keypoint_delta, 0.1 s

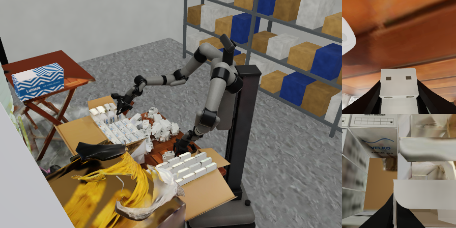R -331 1112 1630, -57 73 -38, -55 0 83, 2. L 25 1315 1468, -49 86 -11, 22 0 -98, 38. Camera 1339, 0 56 83, 100 0 0

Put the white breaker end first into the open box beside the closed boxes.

R500500500498500504502500496 L501500500493501534510502459
